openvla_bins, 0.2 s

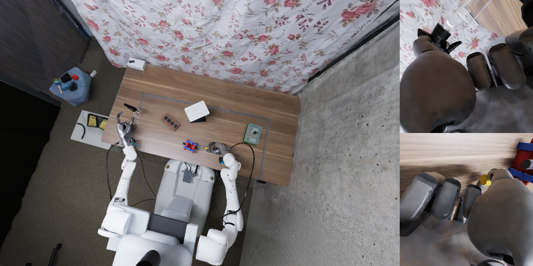R 58 118 1274, -76 26 60, -40 54 -74, 13, tips -24 -159 231, -23 -179 231, 0 -139 141, 17 -145 132, 34 -150 121. L -512 -119 1221, 43 -82 37, -90 -40 17, 83, tips -53 123 236, -54 222 233, -8 139 139, 10 147 132, 30 150 125. Camera 1305, 0 -20 -98

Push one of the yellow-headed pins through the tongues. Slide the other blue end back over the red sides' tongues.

127 128 128 128 128 128 0 128 128 128 128 128 128 128 128 128 128 128 128 128 128 128 128 128 128 128 128 128 224 128 128 128 128 128 128 128 128 128 128 128 128 128 128 128
